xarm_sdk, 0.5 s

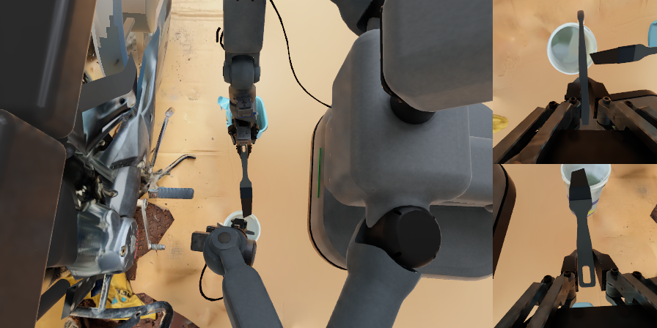R 275 -38 213, -6 58 -81, 99 13 2, 20. L 264 199 287, -9 -19 -98, -2 -98 19, 10. Camera 253 251 1383, 1 -22 -98, -100 -7 0
right.set_servo_cartesian([274.8, -38.0, 212.8, 178.4, -35.6, 98.4])
right.set_gripper_position(168)
left.set_servo_cartesian([263.5, 199.4, 287.3, 168.8, 5.0, -2.3])
left.set_gripper_position(87)

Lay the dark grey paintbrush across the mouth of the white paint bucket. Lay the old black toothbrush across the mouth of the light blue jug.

right.set_servo_cartesian([306.3, 53.7, 193.4, 180.1, -46.1, 105.2])
right.set_gripper_position(0)
left.set_servo_cartesian([298.8, 238.2, 284.6, 170.9, -4.0, -5.5])
left.set_gripper_position(0)
